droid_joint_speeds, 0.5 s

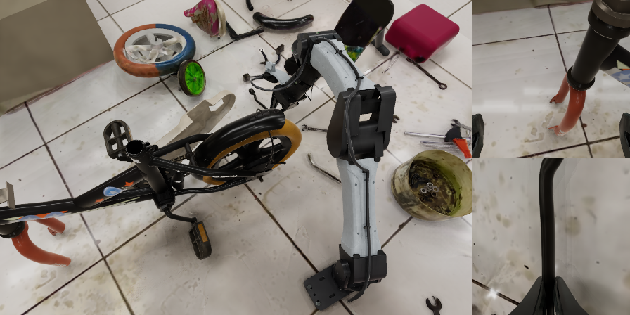R joints -18 146 131 -81 -31 -32, 470 -286 38, 7 51 -86, 23 -84 -49, 9. L joints 52 69 76 -52 41 34, 276 389 304, 84 0 -54, 0 -100 0, 98. Camera 112 17 702, 37 -19 -91, -45 -89 0

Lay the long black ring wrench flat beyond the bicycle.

[0.32, -0.16, -0.51, 0.62, -0.19, 0.88, 1.00, 0.00, 0.00, 0.00, 0.00, 0.00, 0.00, 0.00]
